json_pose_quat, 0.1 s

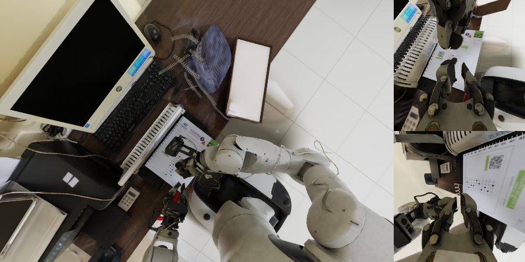R 324 -62 132, 35 69 -63, 0 -67 -74, 8. L 281 -18 116, 31 -82 -48, -95 -27 -16, 9. Camera 373 -218 780, -3 -1 -100, -81 -59 3
{"right": {"position": [0.324, -0.062, 0.132], "rotation": [0.398, -0.900, 0.070, -0.162], "gripper": 0.008}, "left": {"position": [0.281, -0.018, 0.116], "rotation": [0.251, 0.660, -0.550, 0.446], "gripper": 0.009}}

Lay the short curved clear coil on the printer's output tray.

{"right": {"position": [0.325, -0.062, 0.132], "gripper": 0.029}, "left": {"position": [0.279, -0.019, 0.116], "rotation": [0.253, 0.659, -0.550, 0.445], "gripper": 0.000}}
